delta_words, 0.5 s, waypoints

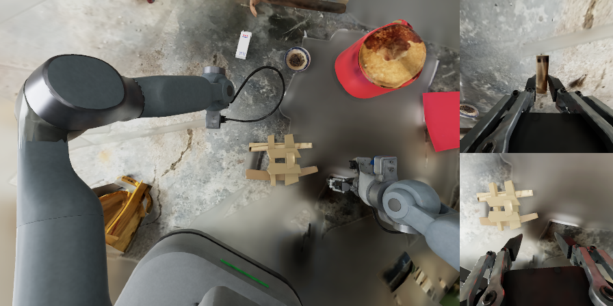R 343 838 -42, -9 99 10, 100 9 2, 69. L -52 938 222, -3 99 13, -100 -3 3, 22. Camera 1011, 0 100 5, 100 0 0

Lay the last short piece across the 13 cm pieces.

R right 0 open 1 L right 200 up 24 near 170 tipnear 7 ccw 2 tipleft 2 close 22
